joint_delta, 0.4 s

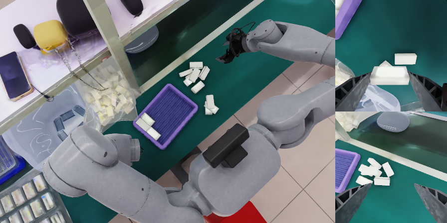R joints -43 17 15 -114 77 26 15, 347 -393 191, 49 22 -84, 39 -92 -1, 82. L joints -38 -79 89 -129 -46 22 -4, 281 268 109, 15 21 -96, -82 58 0, 68. Camera 120 124 1089, 18 -15 -97, -64 -77 0

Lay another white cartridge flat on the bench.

L535607505553467387492489
